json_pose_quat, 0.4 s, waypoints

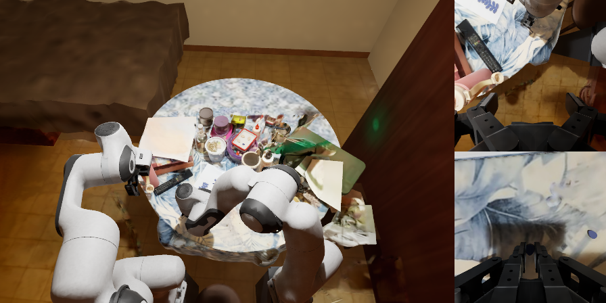R 297 166 20, 1 1 -100, -52 -85 -1, 11. L 324 343 357, -4 0 -100, -100 -1 4, 85. Camera -126 4 1250, 56 -1 -83, -2 -100 0
{"right": {"position": [0.297, 0.166, 0.020], "rotation": [0.003, -0.962, 0.273, -0.003], "gripper": 0.011}, "left": {"position": [0.324, 0.343, 0.357], "rotation": [0.014, 0.711, -0.703, -0.016], "gripper": 0.085}}

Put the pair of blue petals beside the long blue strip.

{"right": {"position": [0.295, 0.163, 0.021], "rotation": [0.000, -0.963, 0.270, -0.001], "gripper": 0.009}}
